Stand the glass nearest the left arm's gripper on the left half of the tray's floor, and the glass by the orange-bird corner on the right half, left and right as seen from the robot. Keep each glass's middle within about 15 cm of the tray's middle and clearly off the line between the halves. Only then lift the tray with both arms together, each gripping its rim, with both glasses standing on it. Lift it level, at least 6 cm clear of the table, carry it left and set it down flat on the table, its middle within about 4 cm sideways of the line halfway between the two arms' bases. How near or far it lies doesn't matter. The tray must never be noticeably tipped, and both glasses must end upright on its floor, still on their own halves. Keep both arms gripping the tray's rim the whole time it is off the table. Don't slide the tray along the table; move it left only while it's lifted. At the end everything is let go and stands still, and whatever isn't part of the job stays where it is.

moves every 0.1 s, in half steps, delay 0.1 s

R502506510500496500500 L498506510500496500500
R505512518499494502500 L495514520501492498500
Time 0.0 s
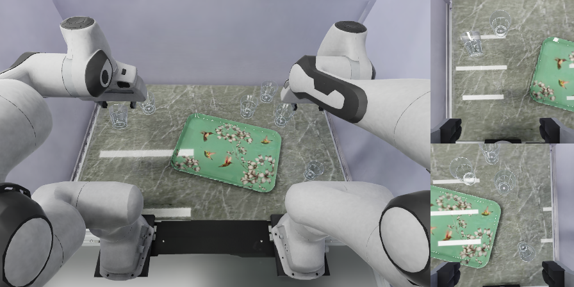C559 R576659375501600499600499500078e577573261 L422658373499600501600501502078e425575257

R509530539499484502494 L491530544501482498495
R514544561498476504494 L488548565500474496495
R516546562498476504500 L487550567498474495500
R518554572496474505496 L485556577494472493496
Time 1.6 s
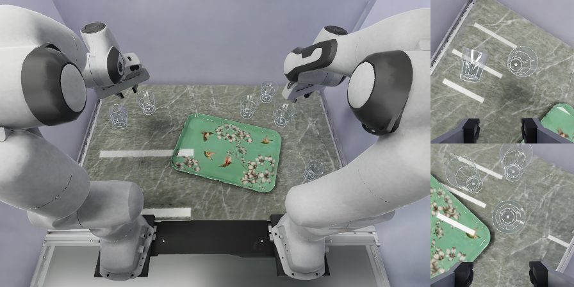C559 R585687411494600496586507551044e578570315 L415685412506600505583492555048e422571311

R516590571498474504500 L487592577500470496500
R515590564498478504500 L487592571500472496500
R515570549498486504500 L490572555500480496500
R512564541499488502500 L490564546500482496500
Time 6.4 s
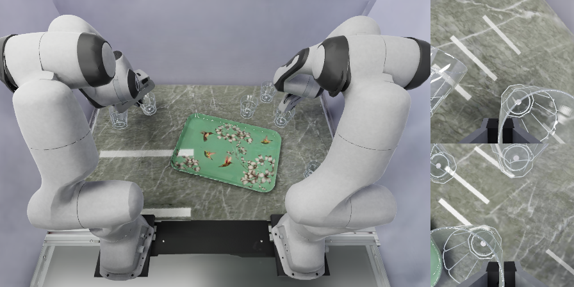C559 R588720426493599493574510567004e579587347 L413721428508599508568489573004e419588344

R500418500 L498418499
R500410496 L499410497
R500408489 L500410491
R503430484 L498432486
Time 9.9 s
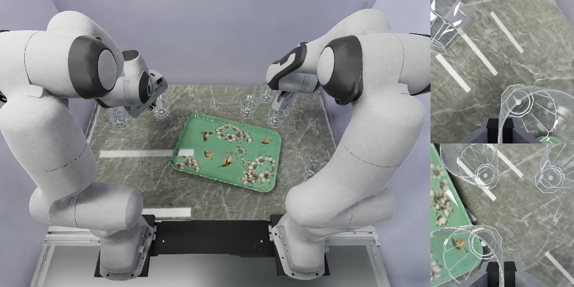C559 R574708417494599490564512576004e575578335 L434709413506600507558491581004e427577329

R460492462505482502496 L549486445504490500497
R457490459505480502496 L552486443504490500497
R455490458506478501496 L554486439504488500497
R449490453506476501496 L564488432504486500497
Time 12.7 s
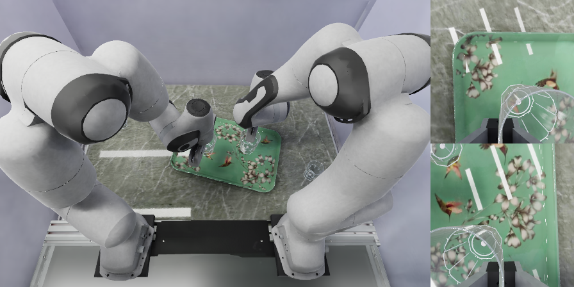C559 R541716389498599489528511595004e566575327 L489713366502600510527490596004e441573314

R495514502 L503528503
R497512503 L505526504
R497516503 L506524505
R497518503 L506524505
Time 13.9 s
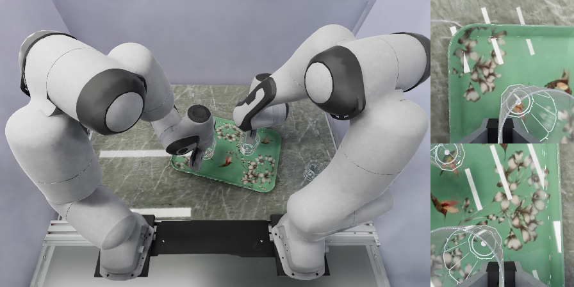C559 R540719389498599490527511596004e566576329 L489719366502600510527490596004e445576319

R497506503 L503506503
L503504503
L501504503
hold
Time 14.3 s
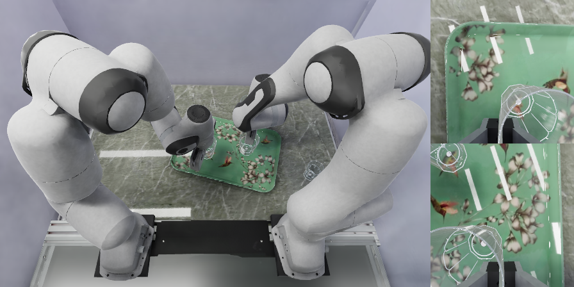C559 R540719389498599490526510596004e566577330 L489719367503599510526489596004e446576320

hold
hold
hold
hold
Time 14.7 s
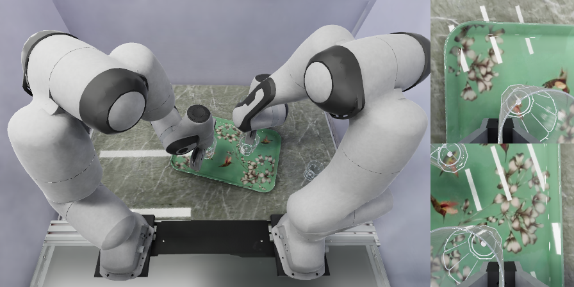C559 R540719389497599490526510596004e566577330 L489719367503599510526489596004e446576320

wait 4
R500502500500502500528 L499502497500500500529
R500502500500502500528 L499502497500500500529
R501502498500502500524 L501502498500500500525
hold
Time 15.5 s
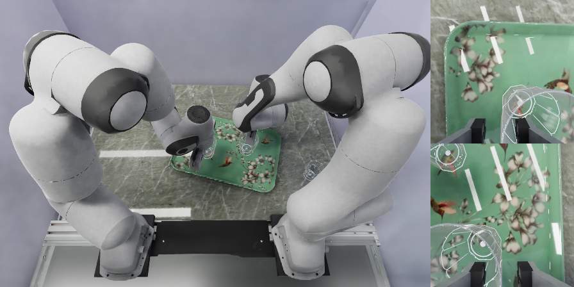C559 R540720389497599490526510596034e566577331 L489721366502600509526490596034e446577320

R499490502 L503492503
R499488502 L503490503
R500488500 L501490503
R499490497 L498492499
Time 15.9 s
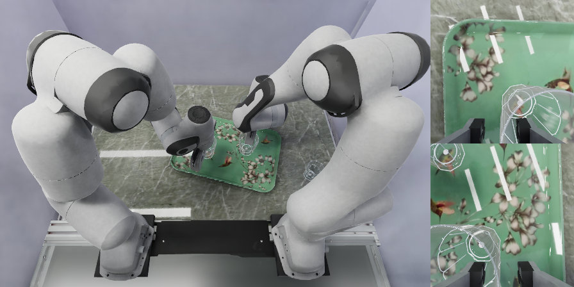C559 R540721390497600490526510596030e565577331 L489721367503599510526490596031e447577321

R500490496 L498492499
R502478496 L497480497
R502466496 L496468494
R497436503 L500438485
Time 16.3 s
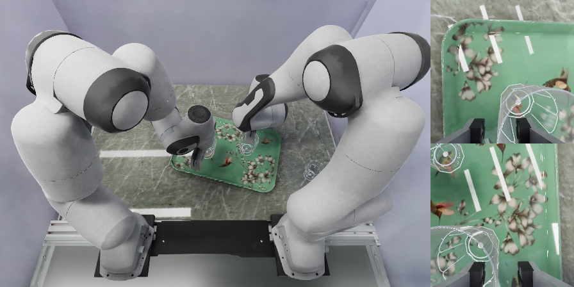C559 R540719391497600492526509596030e566576329 L490719367504599511526489596031e445576319

R494410508 L502412472
R472422527494498499505 L519422454497500503505
R452444544494498499505 L533442436497502503505
R434472554494498499500 L543468425
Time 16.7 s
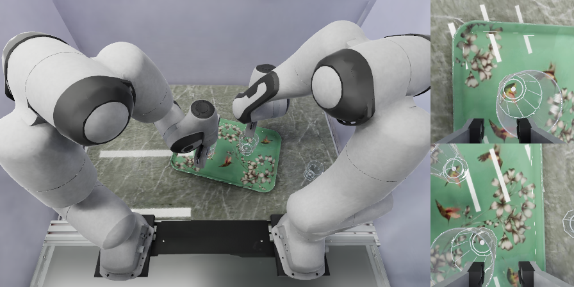C559 R537708395497600492525509596034e567574325 L495709364504599512526488596034e442573312

R444496541492500499500 L528490438
R441510543490500498500 L535500437494498504500
R437520551490502498500 L540504437494496504500
R428520562490502498500 L551502431494494504500
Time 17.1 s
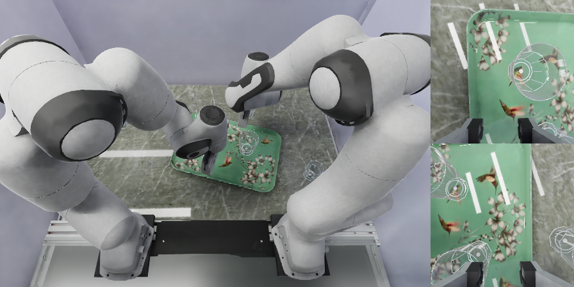C559 R529705401496599491524510597034e565575327 L502708355504599511527488596034e442571307

R442520551490502498500 L540502446496496505500
R440528554490500498507 L545510448496496505508
R439534558491500496507 L549520450496496505508
R432538563491500496505 L558530445496496505505
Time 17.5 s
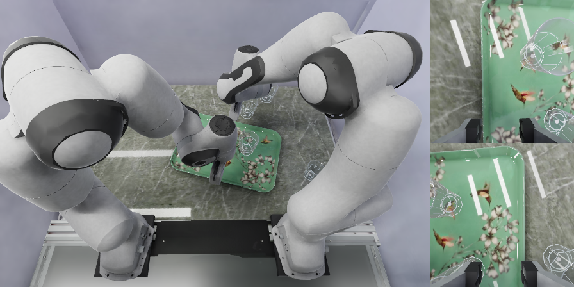C559 R521706409494599489523512596041e562579334 L509708347505599511525488596042e444572306

R440564554491500496500 L549556454495498506500
R452588544494500495500 L539580467495500506500
R465608533494500495500 L527596479496500505500
R479614521496502494500 L517606492495498502500
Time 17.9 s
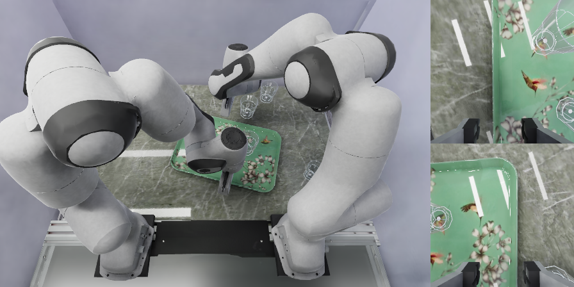C559 R514713415494599486523515596041e559586342 L515714340503599511525489596042e450575309

R485608518 L512604499495498502500
R491596516 L510594502
R492580512 L509580504
R494566513 L511566505
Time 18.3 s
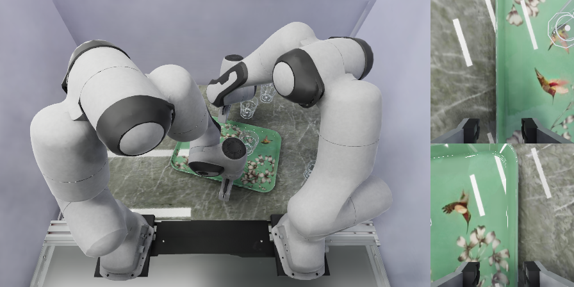C559 R513725416494599484523517596041e556593349 L515726340502600509525490596042e460581316

R495556511 L510554502
R495548511 L510544502
R496538509 L508534501
R497536507 L507530503
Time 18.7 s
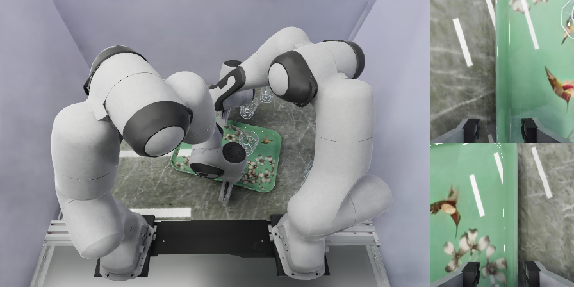C559 R512730416494599484523517596041e555597352 L516732340502600509524491596042e466585318

R497536507 L507530503
R499534508 L505526502
R499536508 L505528502
R499536506 L506528501
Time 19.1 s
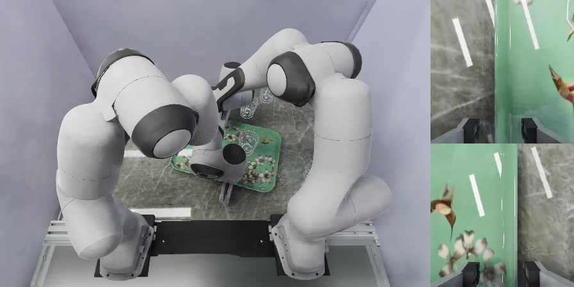C559 R512732416494599484523517596041e555598353 L516734340502600509524491596042e468587318

R499532506 L506524501
R499528506 L506520501
R499524506 L506516501
R499522506 L505512502
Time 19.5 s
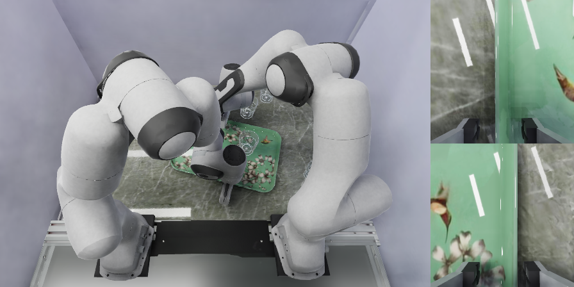C559 R512734416495599484523517596041e554599354 L516736340502600509525491597042e470588319

R498518505 L504510502
R498514504 L502508501
R499508502 L500504500
hold
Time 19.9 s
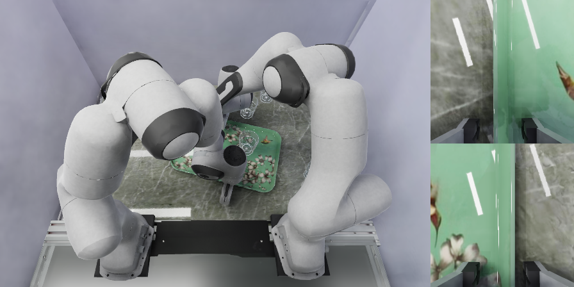C559 R512737417496599485524515596041e553601355 L516737340502600509524491597042e471589319

hold
hold
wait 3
R501498498499498502460 L500498500500500500460
R501498498499498502460 L500498500500500500460
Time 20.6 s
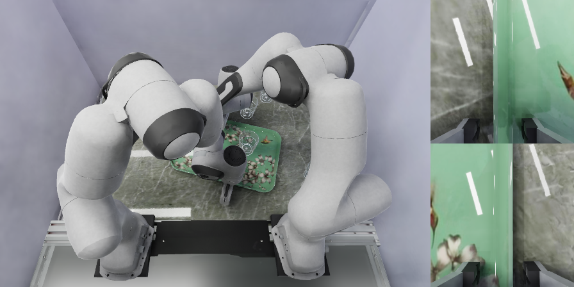C559 R512737417496599485524515596025e553601355 L517737340502600509524491597026e471589319

R501498498499498502475 L499498497500500500475
R500498496497498501486 L497494503499500502485
R500498496497498501486 L497494503499500502485
R500498496497498501486 L497494503499500502485
R500498496 L497494503
R500498496 L497494503
R500498496 L497494503
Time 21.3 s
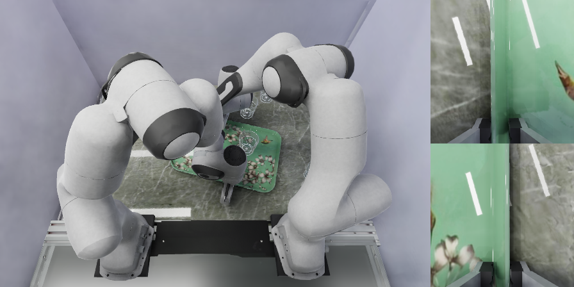C559 R512737418496599486524515596015e553601355 L517737340503600509524491597016e471589319

R500498496 L495494502
R500498496 L494494504
R500498496 L494494504
R499498497 L494496504e502500495
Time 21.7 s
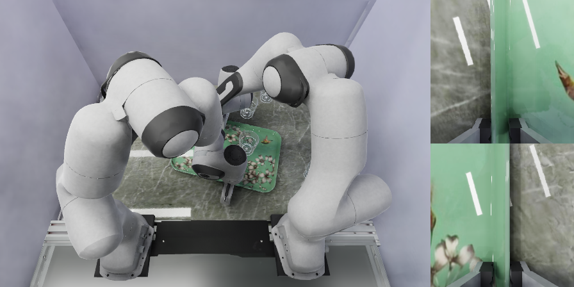C559 R512737417496599485524515596015e554601355 L517737340502600508524491597016e471589320

L494496504e504500495
L494496504
R499498497 L496496505
R500498496 L496496505
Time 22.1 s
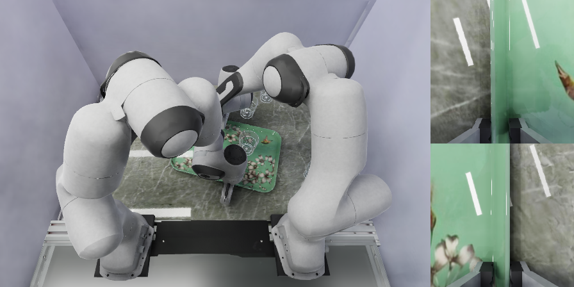C559 R512737417496599485524515596015e554601355 L517737340502600508525492597016e471589320

L498498504
L498498504
L498498504
L500498504
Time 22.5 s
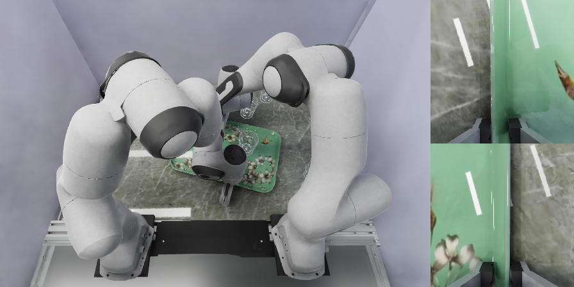C559 R512737417496599485523516596015e554601355 L516737340502600508525492596016e470589319

L500498504
L500498504
L500498504
L500500504
L500500504
R501496498 L499492506
R501492498 L499486506
R501482498 L499476506
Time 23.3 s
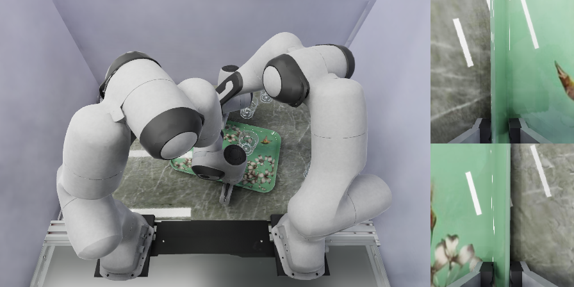C559 R512737417496599485523516596015e554601355 L516736340502600508525491596016e470588319

R501472498 L499466506
R502454496 L500452504
R500442496 L500440504
R501428494 L499430502
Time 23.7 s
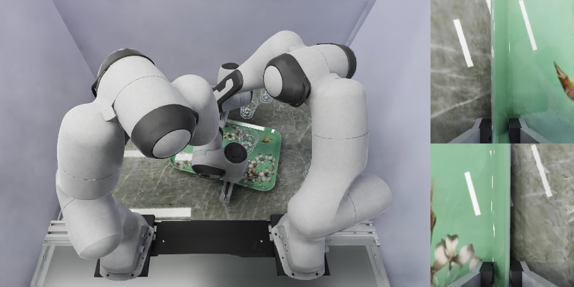C559 R511733418496599484523516596015e554599354 L516732341501600509524491597016e466585318

R503420493 L500422500
R504420491 L501422498
R507422490 L502424496
R507432490 L500434496
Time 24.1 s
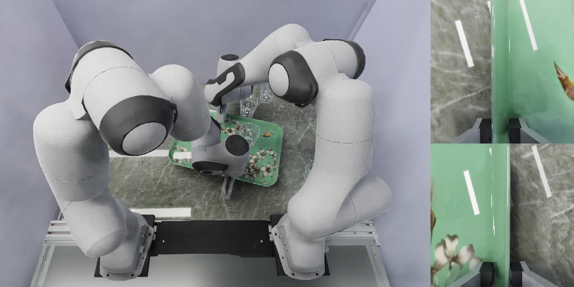C559 R511723419496599484522517596015e556594350 L516722341501600508524492597016e458579315

R508442488 L500444496
R507458490 L502460496
R507468490 L502472496
R507480490 L503484497
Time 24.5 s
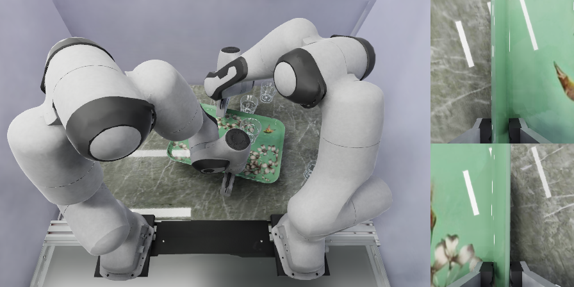C559 R511716418496599484522517596015e557591347 L516715341501600508524491597016e452575311

R508488493 L505490498
R508490493 L504494500
R507492494 L506496501
R507490494 L506496501
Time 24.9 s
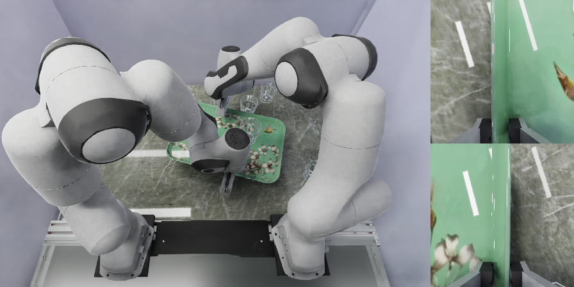C559 R511716418496599483523517596015e557590346 L515714341501600508524491597016e451575310

R507490494 L506496501
R504490495 L505496502
R503492497 L504498502
R499494497 L503500503
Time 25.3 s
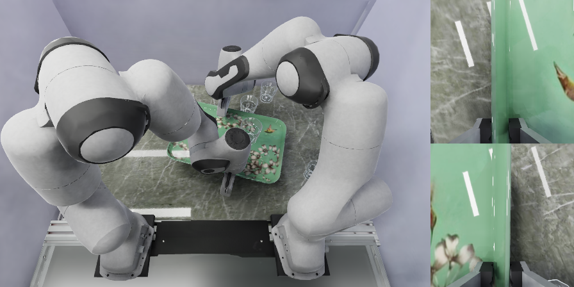C559 R512715418496599484523517596015e557589346 L516713340502600508525491597016e450574310

R497498497 L501502503
R497500497 L500504504
R495502498 L500504504
R495502498 L500504504
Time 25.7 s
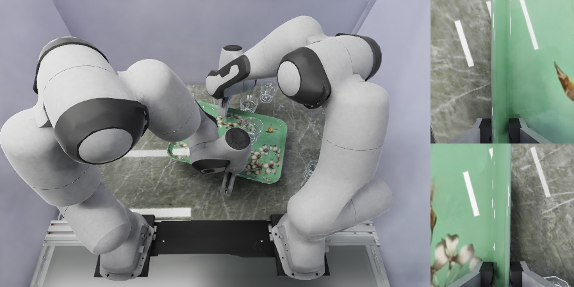C559 R512714418496599484523516596015e558589345 L516713340502600509525491596016e450574309

R495502498 L500504504
R495502498 L500504504
R495502498 L500504504
R495502498 L500504504
R495502498 L500504504
R491502496 L496504505
R486502496 L491504505
R474502495 L479504503
R462502496 L467504505
R445504495 L450504504
R431504497 L436502506
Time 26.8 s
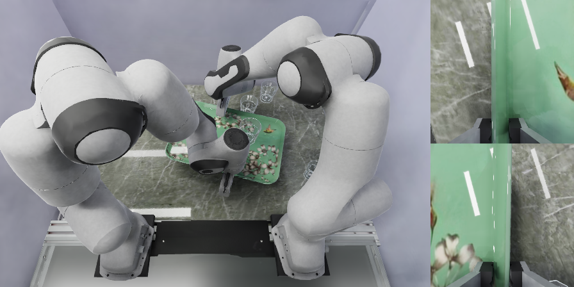C559 R509714417495599485522516596015e557589345 L513713340501600508525492596016e449574308

R422508498 L427502506
R418514498 L424502507
R426524499 L435508508
R438534501 L447514511
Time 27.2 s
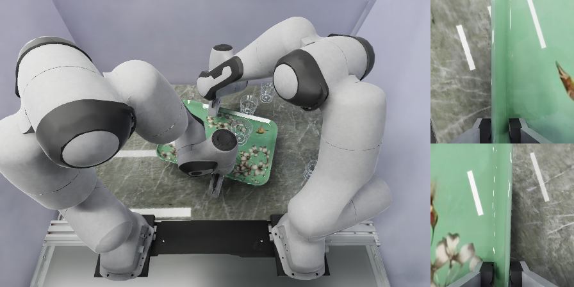C559 R500712416494599486522515596014e554590345 L503714339500600508526492596016e445572307

R454542504 L466520513
R467546505 L478524514
R478548505 L491528516501498494490
R483552503 L498532514501496494490
